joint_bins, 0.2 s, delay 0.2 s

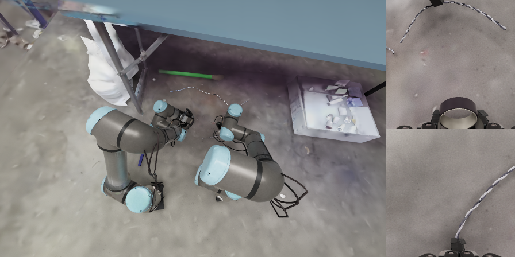R joints 62 -93 139 -136 -90 14, 372 -285 51, 0 0 -100, 66 75 0, 2. L joints 58 -62 122 -174 -122 -85, 481 -74 40, 0 -63 -78, -72 54 -44, 44. Camera -12 22 1068, 39 -9 -92, -12 -99 5

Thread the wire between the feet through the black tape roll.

128 128 128 128 128 128 1 131 132 131 115 121 103 14
